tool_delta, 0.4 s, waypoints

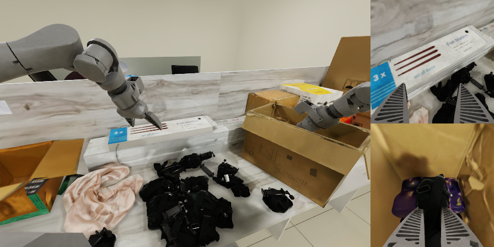R 494 421 651, -29 81 51, 87 0 50, 38. L -168 307 572, 13 83 54, 97 0 -22, 119. Base. Camera 586, 0 46 89, 100 0 0

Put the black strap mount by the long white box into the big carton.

R501501501500501499536 L500500500500500500500 B500500500
